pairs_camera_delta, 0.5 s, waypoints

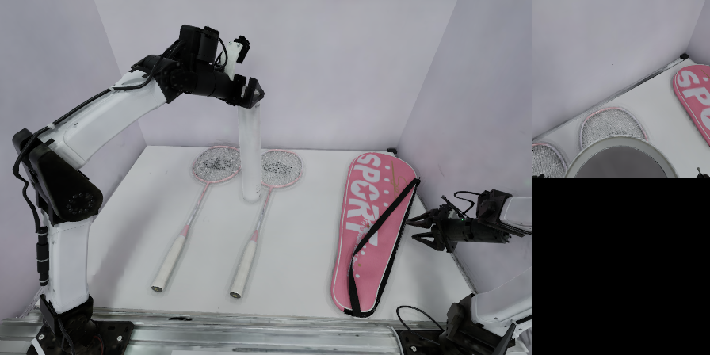R 419 147 724, -56 15 82, -47 -87 -16, 45. L -51 -226 662, 54 -17 82, 80 40 -45, 87. Camera 658, 1 -75 -66

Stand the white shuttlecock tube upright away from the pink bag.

R: position x=+0 y=+0 z=+0 rotation rx=-0.1 ry=-0.2 rz=+0.2 grip=-1 | L: position x=-1 y=-17 z=-16 rotation rx=+3.3 ry=+1.9 rz=-1.5 grip=+1
